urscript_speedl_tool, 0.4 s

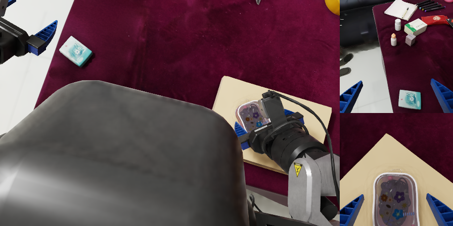R 217 868 130, -21 83 52, 92 -1 39, 94. L -297 711 335, 40 57 72, 87 1 -49, 102. Camera 949, 0 99 17, 100 0 0

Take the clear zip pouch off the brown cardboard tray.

speedl(in_tool([-0.027, 0.003, 0.037, 0.00, 0.00, 0.01]), a=5) # right
rq_move(107) # right
speedl(in_tool([0.000, 0.000, 0.000, 0.00, 0.00, 0.00]), a=5) # left
rq_move(0) # left
